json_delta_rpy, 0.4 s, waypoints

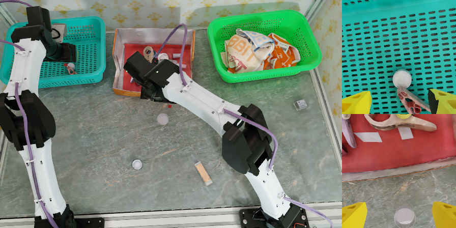R 402 13 103, 39 -5 -92, -17 -99 -2, 65. L 583 360 83, 41 4 -91, -3 -100 -6, 56. Camera 1 -2 858, 39 -1 -92, -6 -100 -1

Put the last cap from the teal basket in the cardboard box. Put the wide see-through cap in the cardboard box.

{"right": {"position": {"x": -53.2, "y": 6.2, "z": -0.7}, "rotation": {"roll": 1.8, "pitch": 5.4, "yaw": 0.7}}, "left": {"position": {"x": 0.5, "y": 0.0, "z": 3.0}, "rotation": {"roll": 0.0, "pitch": -0.4, "yaw": 0.0}, "grip": 0.61}}
